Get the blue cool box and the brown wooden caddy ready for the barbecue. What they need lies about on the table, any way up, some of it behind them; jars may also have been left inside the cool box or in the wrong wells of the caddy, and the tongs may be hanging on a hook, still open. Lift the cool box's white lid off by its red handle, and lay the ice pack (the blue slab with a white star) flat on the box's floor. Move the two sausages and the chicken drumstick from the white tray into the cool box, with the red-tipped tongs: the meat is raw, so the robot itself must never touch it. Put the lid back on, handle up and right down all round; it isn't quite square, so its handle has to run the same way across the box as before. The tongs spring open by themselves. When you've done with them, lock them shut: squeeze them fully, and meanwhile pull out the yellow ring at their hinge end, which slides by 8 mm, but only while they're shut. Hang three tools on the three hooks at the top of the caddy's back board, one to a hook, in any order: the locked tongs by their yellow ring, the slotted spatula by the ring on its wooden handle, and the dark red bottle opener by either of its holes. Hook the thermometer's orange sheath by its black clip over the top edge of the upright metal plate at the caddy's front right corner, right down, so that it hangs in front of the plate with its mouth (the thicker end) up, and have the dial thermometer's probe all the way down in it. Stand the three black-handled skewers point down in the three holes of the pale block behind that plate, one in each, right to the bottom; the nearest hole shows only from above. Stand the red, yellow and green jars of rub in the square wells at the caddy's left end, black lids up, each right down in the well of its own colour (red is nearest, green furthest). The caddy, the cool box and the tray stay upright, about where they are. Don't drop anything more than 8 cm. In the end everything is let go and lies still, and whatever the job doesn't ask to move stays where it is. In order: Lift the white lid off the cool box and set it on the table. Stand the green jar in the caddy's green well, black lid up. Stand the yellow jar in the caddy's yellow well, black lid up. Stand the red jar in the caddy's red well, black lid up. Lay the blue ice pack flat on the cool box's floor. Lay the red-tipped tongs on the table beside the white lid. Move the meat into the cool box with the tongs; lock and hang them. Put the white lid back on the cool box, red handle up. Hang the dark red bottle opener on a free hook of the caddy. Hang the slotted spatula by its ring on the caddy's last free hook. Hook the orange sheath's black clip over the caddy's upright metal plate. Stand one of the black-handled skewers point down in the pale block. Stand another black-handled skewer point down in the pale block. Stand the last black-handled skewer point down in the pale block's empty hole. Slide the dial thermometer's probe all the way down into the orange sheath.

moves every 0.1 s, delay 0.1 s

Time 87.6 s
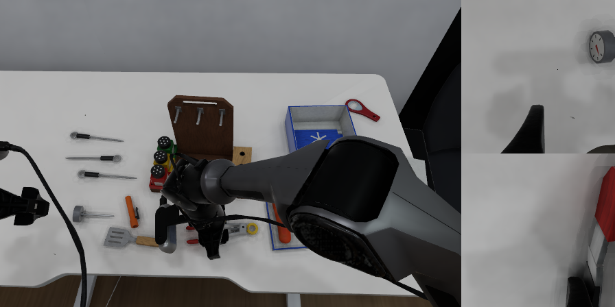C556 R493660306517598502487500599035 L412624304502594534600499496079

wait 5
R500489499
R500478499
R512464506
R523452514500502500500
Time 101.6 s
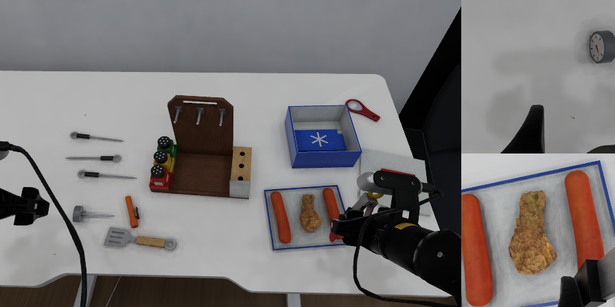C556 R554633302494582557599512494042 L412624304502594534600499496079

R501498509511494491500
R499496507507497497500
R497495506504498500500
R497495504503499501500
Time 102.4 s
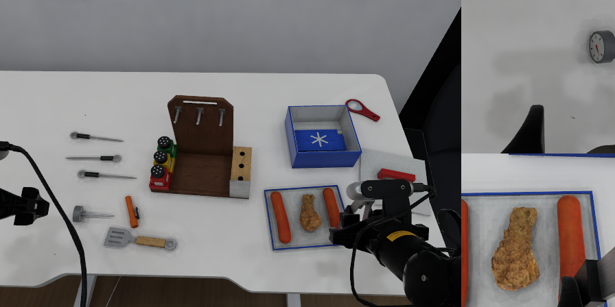C556 R555633304498575566600499504042 L412624304502594534600499496080

R499498502
hold
hold
R498499513505500501500
R497499526510501501500
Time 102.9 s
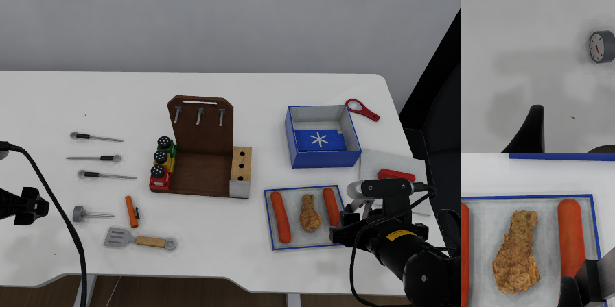C556 R555633305498575567600499504042 L412624304502594534600499496080

R496505533512501502500
R495509534512501502500
R496516523508501502500
R497521512505501502500
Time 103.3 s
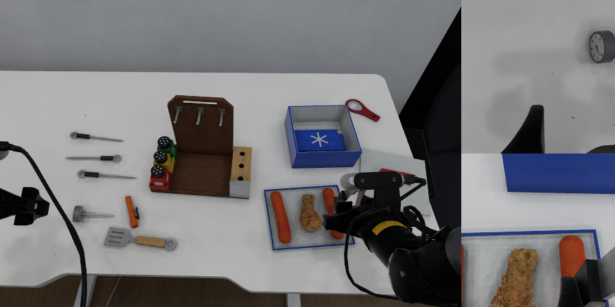C556 R554636313498567574600499503042 L412624304502594534600499496080

R499520506
R500517504
R500509503
R501504503
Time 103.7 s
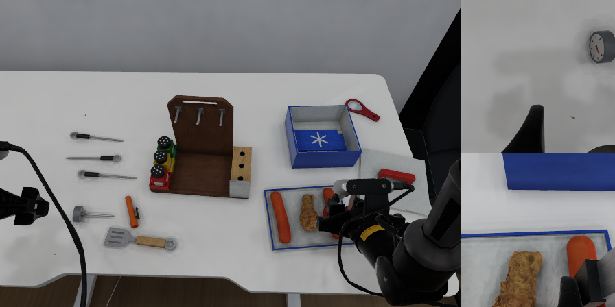C556 R554642315498565576600500503042 L412624304502594534600499496080

R501501502
R501501502
R502501502
R501501502
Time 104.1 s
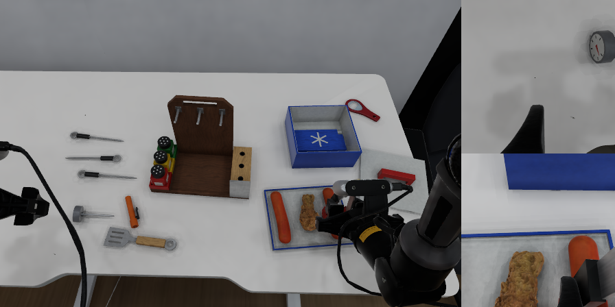C556 R554643315498565576600500503042 L412624304502594534600499496080

R501500501
R501500501
hold
hold
R501500500500500500485
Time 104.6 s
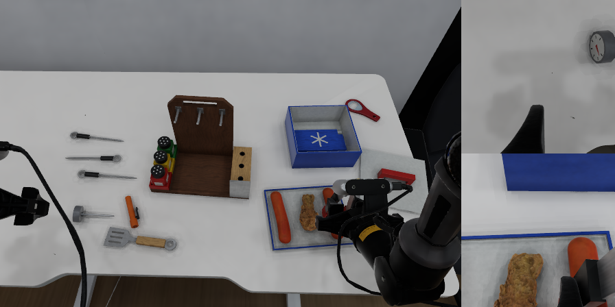C556 R554643316498565576600500503042 L412624304502594534600499496080

R500500500500500500485
R500500500500500500492
R500500500500500500493
R500500500500500500493
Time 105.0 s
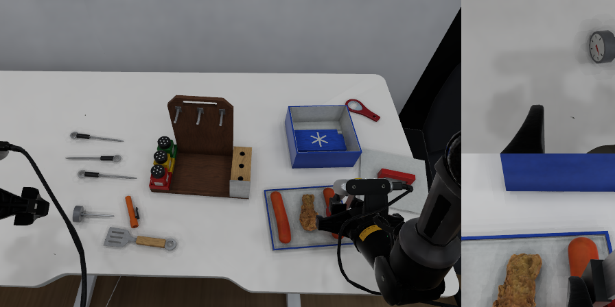C556 R554643316498565576600500502034 L412624304502594534600499496080

R500500500500500500493
R500496500
R499491500
R499484499
R499479498499499500490
R500466503
R501455507499500499504
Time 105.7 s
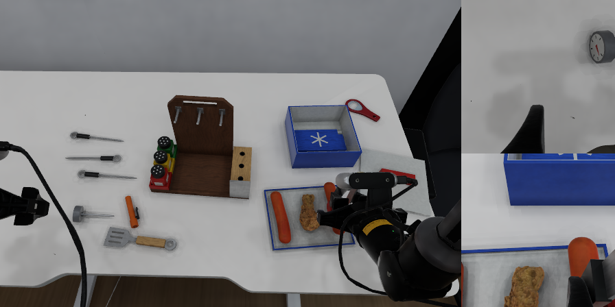C556 R553637317497564577600501503034 L412624304502594534600499496080

R502459528499499501500
R502467546499498503490
R508478560500498503490
R512483565500496500504
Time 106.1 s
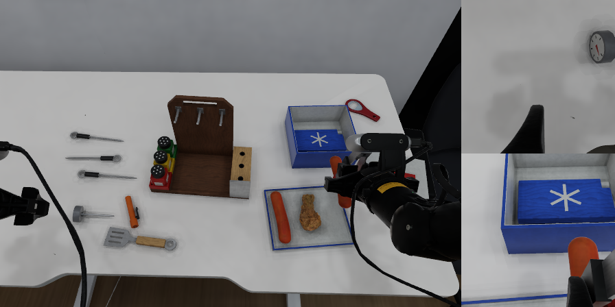C556 R555625328497563577600503501034 L412624304502594534600499496080

R515491567500498498500
R515496567498499497490
R512501562498499497490
R510503557498499497504
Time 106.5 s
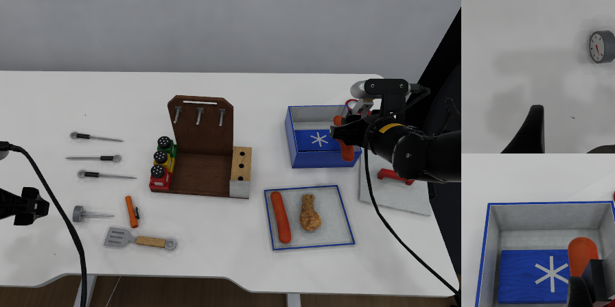C556 R561621351497562578600503502034 L412624304502594534600499496080

R506510538498499498500
R504515523498499498490
R502512509
R500506504499500500504
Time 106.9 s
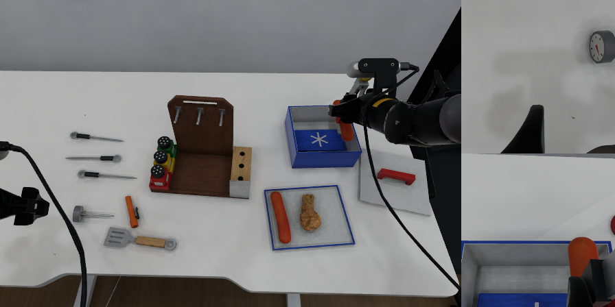C556 R563625364498564577600500502034 L412624304502594534600499496080

R500499502
R500497502501500500490
R500496502
R500496502501500500504
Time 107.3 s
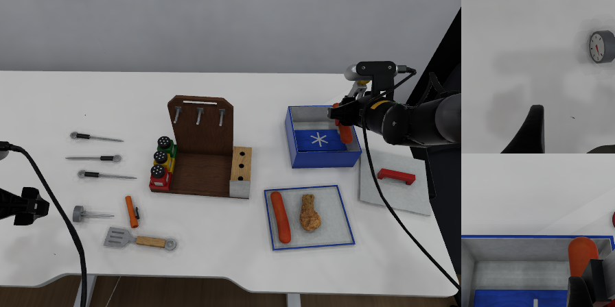C556 R564627364498565576600500502034 L412624304502594534600499496080

R500496502
R500497501501500500490
R500498501
R500498501500500500504
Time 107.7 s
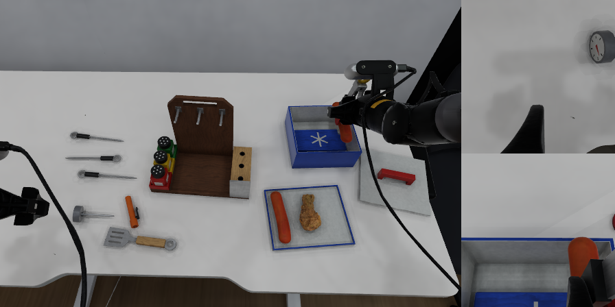C556 R564626364498564577600500503034 L412624304502594534600499496080

hold
R500499500500500500490
hold
R500500499500500500504
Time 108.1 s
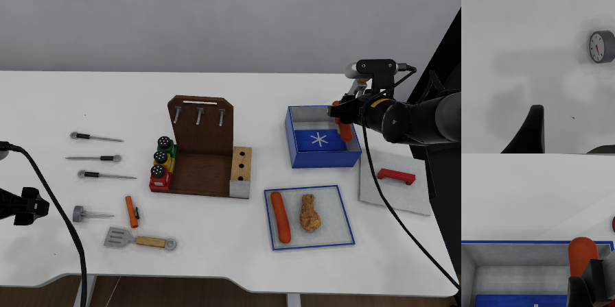C556 R563626365498564577600500503034 L412624304502594534600499496080

R499509497501499500500
R498518495502498500490
R497528495
R496535495501498500504
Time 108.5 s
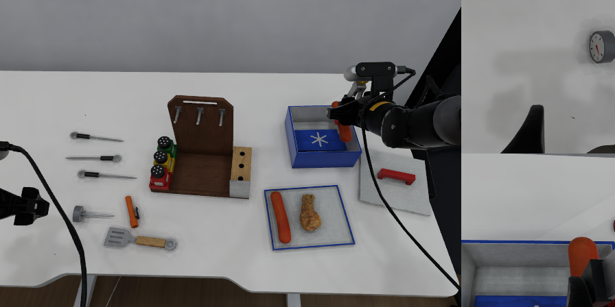C556 R563628365497562578600500503034 L412624304502594534600499496080

R497532496
R496526497500498500490
R496516498
R497510498499499500504
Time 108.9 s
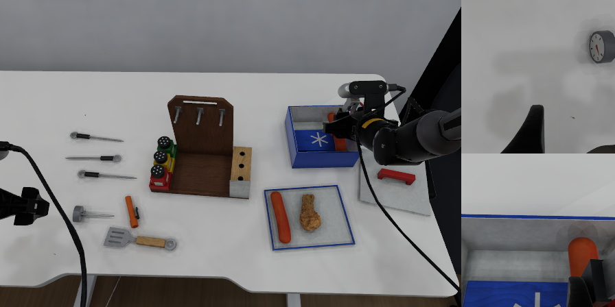C556 R563637364497562578600500504034 L412624304502594534600499496080

R497506497
R497505498500499500490
R497504498
R497504498499499500504
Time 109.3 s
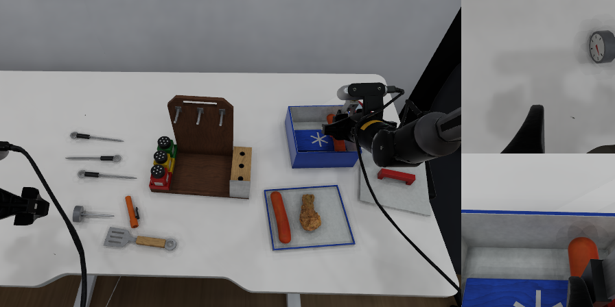C556 R563638364497562579600500504034 L412624304502594534600499496080

R498504497
R498504497499499500490
R499503498
R499502499500500500504
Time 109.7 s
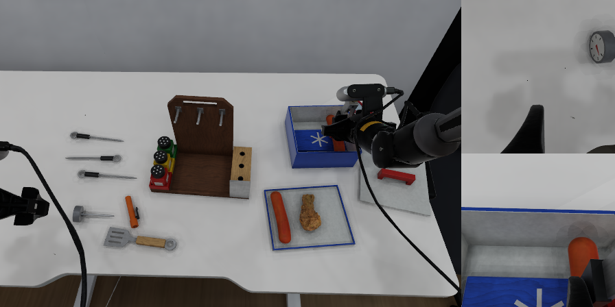C556 R563638364496562578600500505034 L412624304502594534600499496080

hold
R500500500500500500490
hold
R501500500500501500504
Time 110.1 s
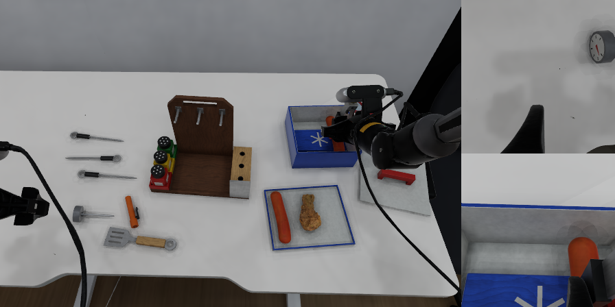C556 R563639363496562578600500505034 L412624304502594534600499496080

R500500500500500500514
R500500500500500500507
hold
hold
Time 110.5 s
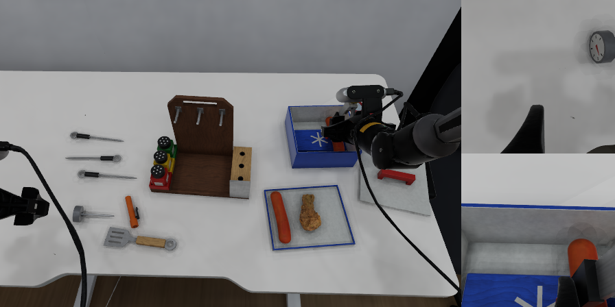C556 R563639363496562578600500505043 L412624304502594534600499496080

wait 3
R499494500
R498488500
R496476499
R495465499
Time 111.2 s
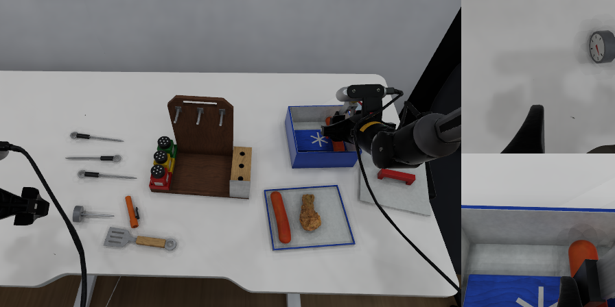C556 R563637363496562578600500505042 L412624304502594534600499496080

R490456491500500501500
R486453484500499502500
R477467465500498504500
R469483448499497505500
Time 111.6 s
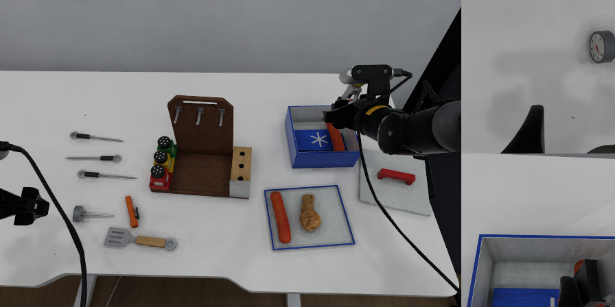C556 R559624361495561579600502505042 L412624304502594534600499496080

R462497440499496506500
R459500442500496507500
R458499446501497507500
R457499447502499507500
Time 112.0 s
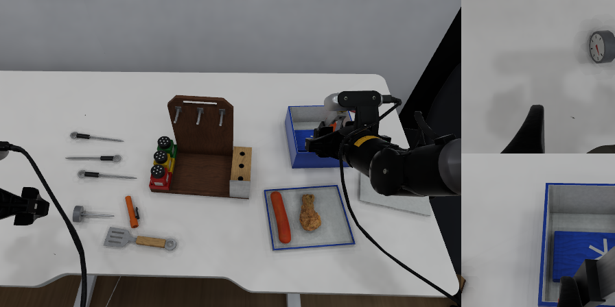C556 R545623341487562577599508510042 L412624304502594534600499496080

R460502446501500504500
R464504444500500502500
R474507440499500498500
R482510437499501495500
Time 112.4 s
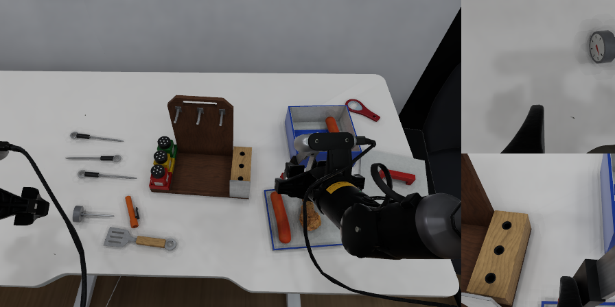C556 R530625322483562576598512512042 L412624304502594534600499496080

R495511441500501492500
R505511447500502491500
R509515463500502492500
R510518477500501493500
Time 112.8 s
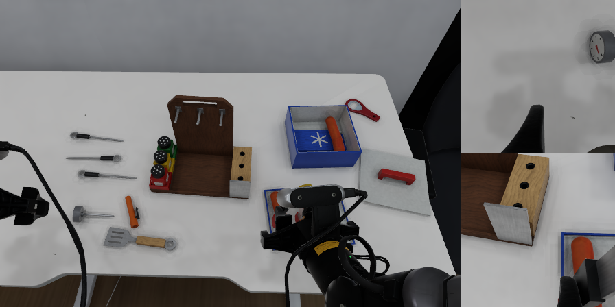C556 R526628303487563576599505513042 L412624304502594534600499496080

R506513490500501496500
R504506496
R502502499
R502502500
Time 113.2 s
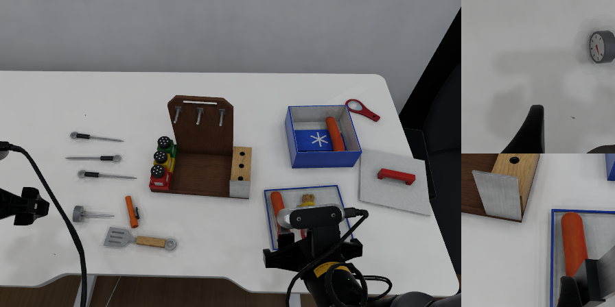C556 R527631299490564576599501512042 L412624304502594534600499496080

R502502500
R502502500
R502501500
hold
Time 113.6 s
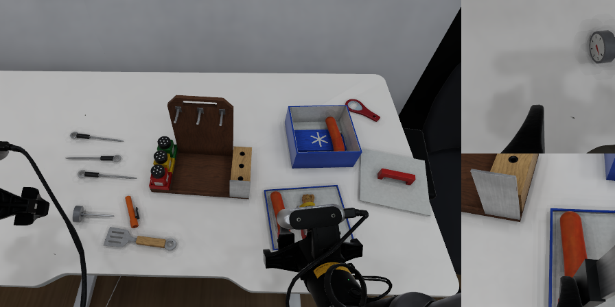C556 R528631299491564576599501512042 L412624304502594534600499496080

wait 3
R498501514503502500500
R496502528506505501500
R492505537508506502500
R488507540509505503500
R490516528506503502500
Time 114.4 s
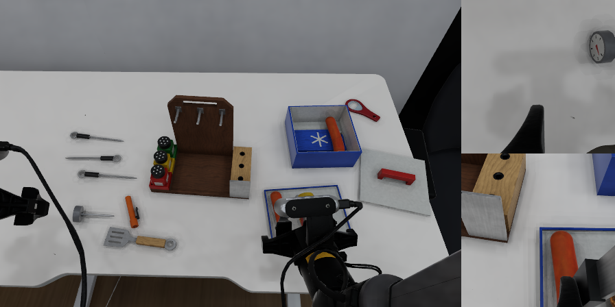C556 R528634307496560580600498507042 L412624304502594534600499496080

R492523517504501502500
R494522508502500502500
R495518505501500503500
R495508504501500503500
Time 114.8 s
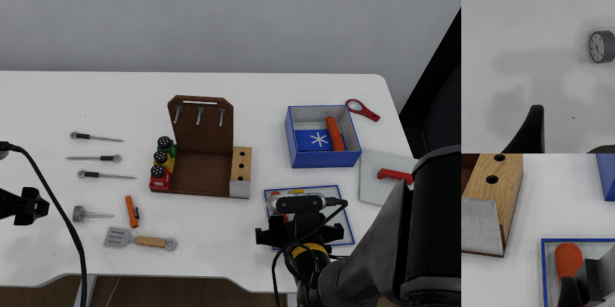C556 R527642311497557582600497505042 L412624304502594534600499496080

R496502503
R496499503
R496498503
R496499503
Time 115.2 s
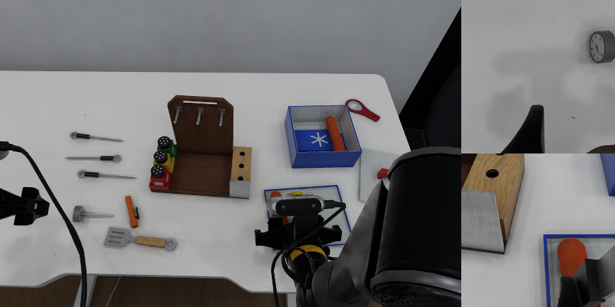C556 R527643312497556583600498505042 L412624304502594534600499496080

R496499503
R497499502
R498499501
hold
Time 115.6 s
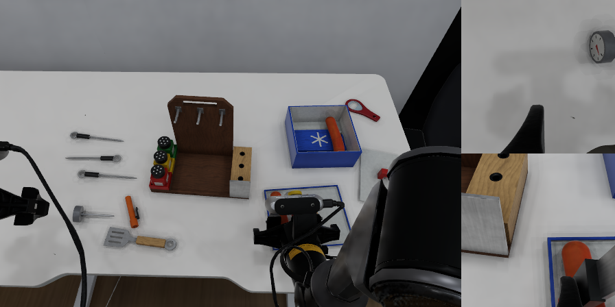C556 R526643312496556583600499505042 L412624304502594534600499496080

hold
hold
R500500500500500500485
R500500500500500500485
R500500500500500500492
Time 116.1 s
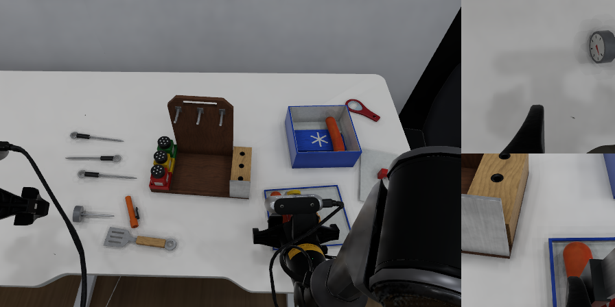C556 R526643312496556583600500505035 L412624304502594534600499496080

R500500500500500500493
R500500500500500500493
R500500500500500500493
R500495500
R499491499
R499484499
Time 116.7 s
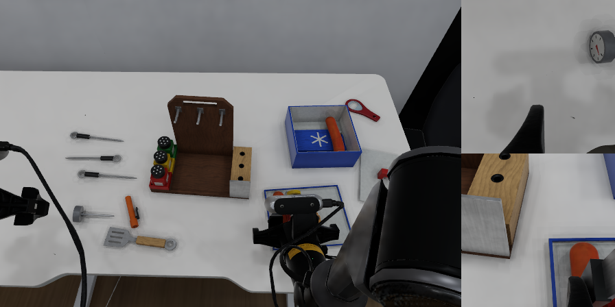C556 R526643312496556583600500505034 L412624304502594534600499496080

R499479498
R503465505
R506453513498501501490
R516460533498500501490
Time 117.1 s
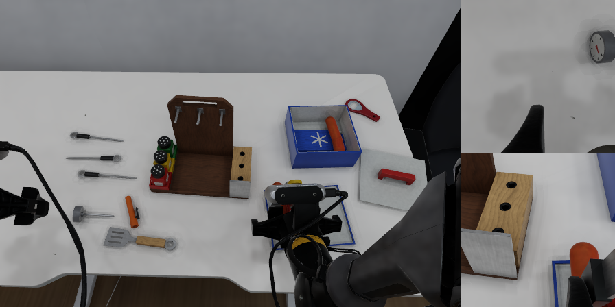C556 R525633314495554584600501505034 L412624304502594534600499496080

R524472550498500502504
R530484560
R530488562499498501490
R525490565500498498490
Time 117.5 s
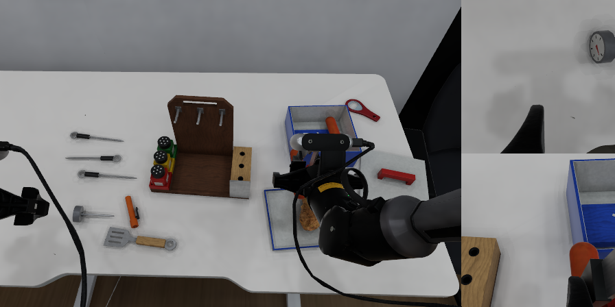C556 R536624331498556583600504500034 L412624304502594534600499496080

R519491567500498497504
R510496565499498496500
R504500560498497496490
R500509541498497497490
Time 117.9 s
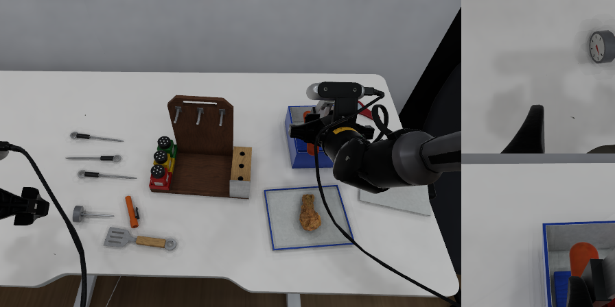C556 R543621354499555584600502499034 L412624304502594534600499496080

R499515525498497498504
R498513510499498498500
R497507503499498499490
R497501501
